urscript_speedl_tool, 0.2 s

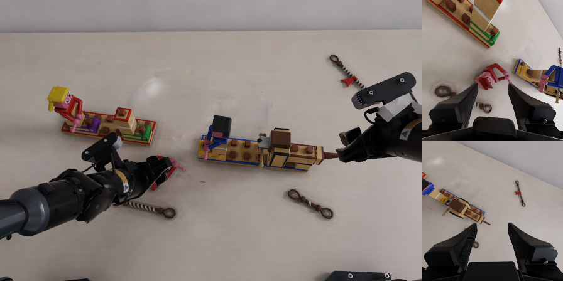R 270 490 282, -8 81 57, 92 -16 36, 64. L -126 632 253, 29 84 47, 85 -45 28, 63. Camera 698, 0 88 47, 100 0 0

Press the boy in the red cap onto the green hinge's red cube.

speedl(in_tool([-0.092, 0.139, -0.047, -0.35, -0.05, 1.09]), a=5) # right
rq_move(90) # right
speedl(in_tool([0.003, 0.001, 0.009, 0.17, -0.17, 0.51]), a=5) # left
rq_move(93) # left
